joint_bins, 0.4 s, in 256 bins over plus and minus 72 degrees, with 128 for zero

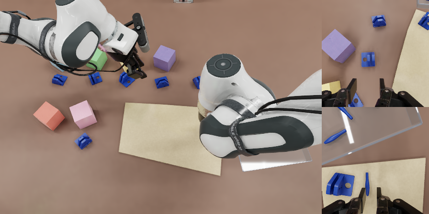R joints 62 27 -11 -122 10 148 147, 346 -73 44, -2 0 -100, -98 20 2, 20. L joints 2 30 -36 -118 2 158 46, 534 143 114, 8 -35 -93, -97 -25 1, 41. Camera 2 13 876, 46 7 -88, 5 -100 -5

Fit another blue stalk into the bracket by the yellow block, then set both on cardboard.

129 121 122 122 128 128 107 83 115 123 148 116 125 149 97 118
